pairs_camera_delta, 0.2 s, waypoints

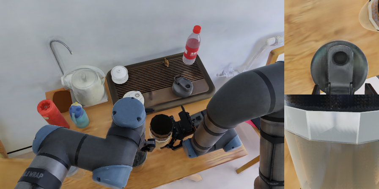R 68 195 1017, -89 42 15, -31 -83 47, 78. L -30 194 792, 0 50 86, 100 -1 0, 58. Camera 1007, 0 -50 -87

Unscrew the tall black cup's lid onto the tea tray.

R: position x=+0 y=+0 z=+0 grip=-40 | L: position x=-2 y=+2 z=+25 grip=-1
